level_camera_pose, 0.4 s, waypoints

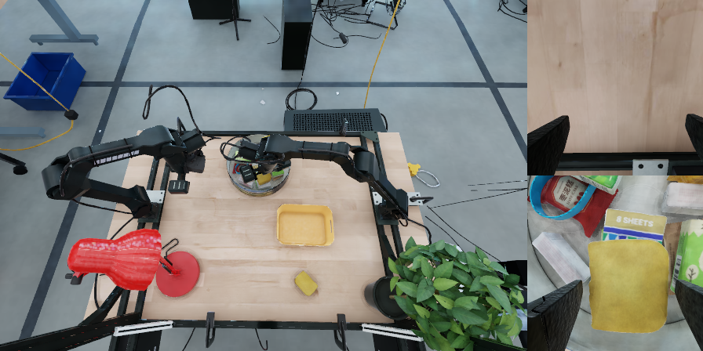R -12 825 384, -16 97 16, 91 8 41, 66. L -287 780 352, 0 100 0, -1 0 -100, 79. Camera 910, -1 91 41, 100 1 0
R497706346484597516591508541066 L428695338500600500499500400079

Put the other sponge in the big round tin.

R510700312488599510585505553067 L428695338500600500499500400080
